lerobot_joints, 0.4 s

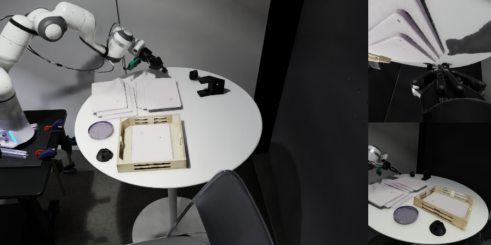R joints 36 42 0 -87 -79 133 106, 723 361 60, 77 -32 -54, 29 94 -14, 2. Camera 828 -1202 1006, 0 76 -65, 100 0 0
{"j1.pos": 36.5, "j2.pos": 42.1, "j3.pos": -0.4, "j4.pos": -87.0, "j5.pos": -78.6, "j6.pos": 133.4, "j7.pos": 106.3, "grip.pos": 2}

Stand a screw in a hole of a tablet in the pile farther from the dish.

{"j1.pos": 36.5, "j2.pos": 43.0, "j3.pos": -0.4, "j4.pos": -86.7, "j5.pos": -79.2, "j6.pos": 133.5, "j7.pos": 107.2, "grip.pos": 1}
